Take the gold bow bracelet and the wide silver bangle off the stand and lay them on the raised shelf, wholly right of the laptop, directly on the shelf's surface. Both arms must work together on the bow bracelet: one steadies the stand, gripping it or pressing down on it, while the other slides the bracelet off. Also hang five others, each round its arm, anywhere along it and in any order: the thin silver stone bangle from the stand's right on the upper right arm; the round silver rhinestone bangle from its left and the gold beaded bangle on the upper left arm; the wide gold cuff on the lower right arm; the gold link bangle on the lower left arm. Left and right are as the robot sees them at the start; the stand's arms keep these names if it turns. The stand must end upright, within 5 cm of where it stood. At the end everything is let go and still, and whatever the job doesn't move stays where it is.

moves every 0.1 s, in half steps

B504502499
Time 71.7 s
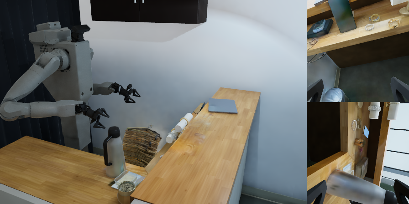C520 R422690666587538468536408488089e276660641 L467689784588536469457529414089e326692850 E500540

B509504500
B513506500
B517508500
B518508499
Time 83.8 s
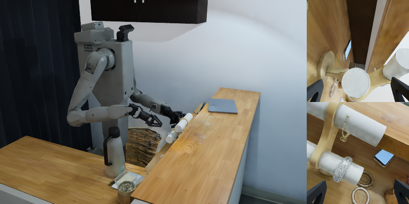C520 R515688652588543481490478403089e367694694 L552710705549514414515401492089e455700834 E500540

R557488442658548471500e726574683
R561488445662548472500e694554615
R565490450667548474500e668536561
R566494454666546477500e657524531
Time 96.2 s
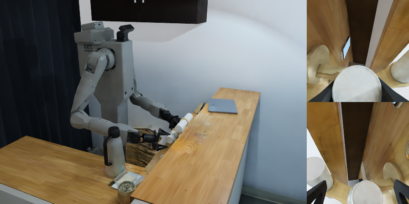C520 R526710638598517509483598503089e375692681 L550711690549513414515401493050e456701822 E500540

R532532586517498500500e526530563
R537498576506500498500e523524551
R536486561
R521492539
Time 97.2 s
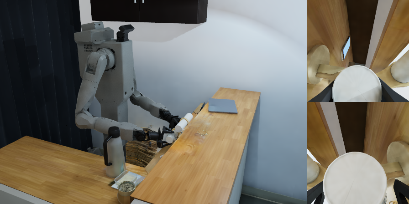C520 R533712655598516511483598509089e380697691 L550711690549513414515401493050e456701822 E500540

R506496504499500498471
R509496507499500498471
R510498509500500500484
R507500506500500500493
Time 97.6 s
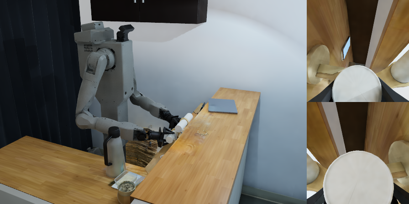C520 R534712656598515510484598508067e380697692 L550711690549513414515401493050e456701822 E500540

R503498503500500500493
R501498502500500500493
R501498502
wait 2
R491500482500500500506
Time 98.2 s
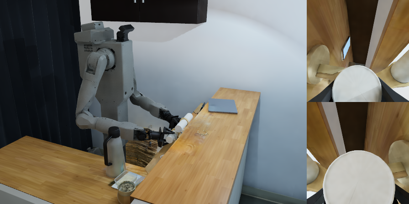C520 R534712656598516510483598508067e380697692 L550711690549513414515401493050e456701822 E500540

R484498463
R477502451
R473500440
R473504444
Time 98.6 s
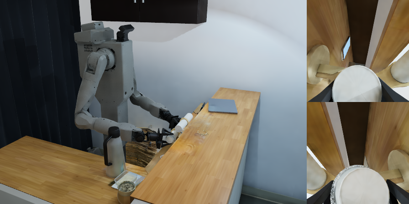C520 R531710648598515510484598508067e379695688 L550711690549513414515401493050e456701822 E500540

R472502448
R475488450490498502500
R479474450480498503500
R491448454459494505500e491480454
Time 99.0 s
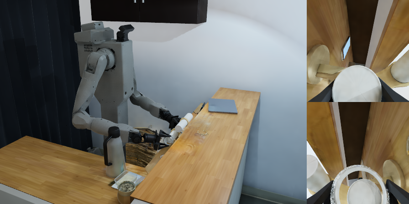C520 R527708638598519509481598498067e377693681 L550711690549513414515401493050e456701822 E500540

R502426459446492505500e494476443
R512418464440490505500
R518416463438490506500
R522422462439488508500
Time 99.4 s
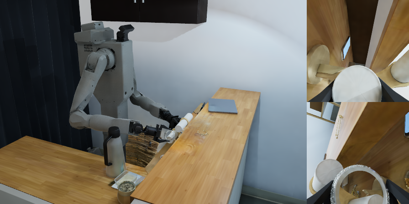C520 R529694631596527506478588457067e377686668 L550711690549513414515401493050e456701822 E500540

R526430467440486510500
R530442465440484510500
R531444463440484510500
R537452461440482512500
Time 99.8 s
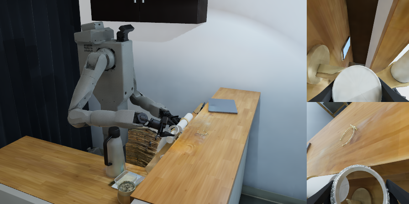C520 R535684625593536503480560422067e381676652 L550711689549513414515401493050e456701822 E500540

R540460459441482513500e542440423
R547470455441480513500e550440428
R553480453443480513500
R556500456449480513500
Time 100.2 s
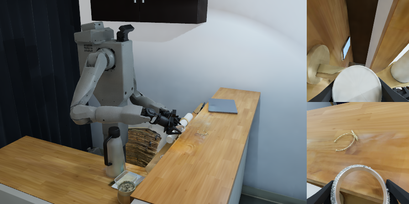C520 R544681620589545501489525404067e390666639 L550711689549513414515401493050e456701822 E500540

R559508452452480514500e569454455
R558518455461484510500e567470473
R557528464470488507500e565484484
R543524473482494504500
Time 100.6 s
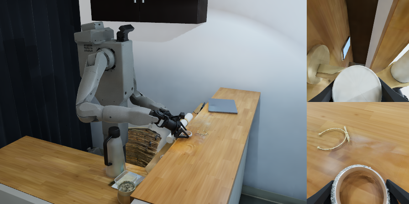C520 R554687615586552500498502400067e400661635 L550711689549513414515401493050e456701822 E500540

R525512480494500500500
R510504492
R503502497
R499506496
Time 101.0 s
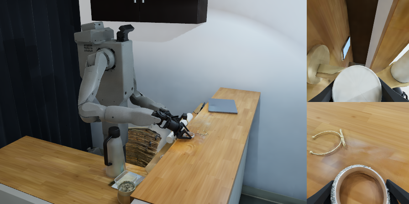C520 R556687614586551499498500400067e403661635 L550711689549513414515401493050e456701822 E500540

R497504497
R497504497
R499504496
R499502496
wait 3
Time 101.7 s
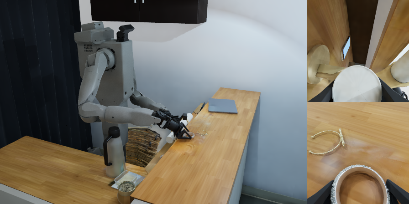C520 R556687613586551499498500400067e403661635 L550711689549513414515401493050e456701822 E500540

R500502500500500500523
R500504500500500500523
R500504500498500501514
hold
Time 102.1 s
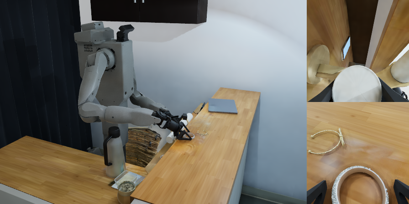C520 R556688613586551498498500400089e403661635 L550711689549513414515401493050e456701822 E500540

hold
hold
R487480500
R475456501
R439454501501502502500
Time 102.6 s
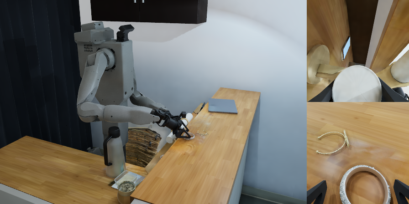C520 R554683615586551499499500400089e399659634 L550711689549513414515401493050e456701822 E500540

R407460492500506504500
R381512495499508509500
R387544501500506511500e396470496
R400554505500506511500e407476503
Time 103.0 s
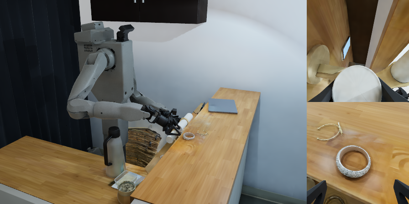C520 R539680612584553494494499400089e385653631 L550711689549513414515401493050e456701822 E500540

R402568507502506510500e413480507
R418564503501506508500e428484508
R419570494501506508500e431484509
R433564497500504506500e445488508
